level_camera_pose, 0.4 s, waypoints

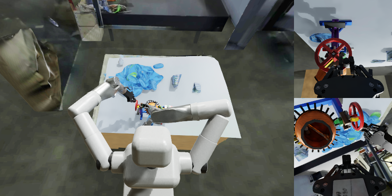R 7 970 521, -23 73 64, -93 -35 7, 0. L -97 1066 618, 50 86 -7, 14 0 99, 13. Camera 1243, 1 86 51, 100 -1 0
R502742380477573564407465507000 L476766405550586493514500599013

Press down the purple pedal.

R495754380477569569408462508000 L476766405550586493514500599002
